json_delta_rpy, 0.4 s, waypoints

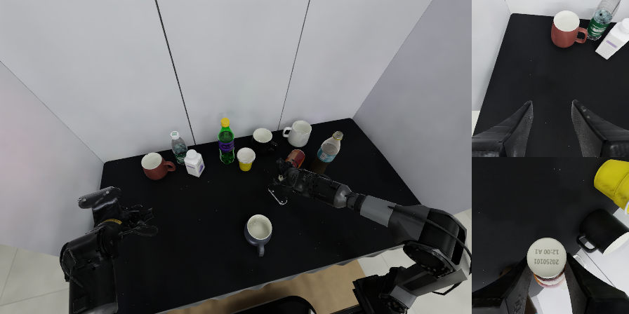R 408 -143 102, 58 -15 -80, 74 49 45, 37. L 323 359 220, 57 8 -82, 16 -99 1, 45. Camera 85 127 758, 55 -13 -82, -23 -97 0

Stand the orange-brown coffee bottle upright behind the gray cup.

{"right": {"position": {"x": -16.9, "y": 55.5, "z": 29.9}, "rotation": {"roll": 25.3, "pitch": 2.9, "yaw": -14.5}, "grip": 0.00}, "left": {"position": {"x": 65.6, "y": 5.1, "z": -8.3}, "rotation": {"roll": -0.4, "pitch": 3.0, "yaw": -0.3}}}
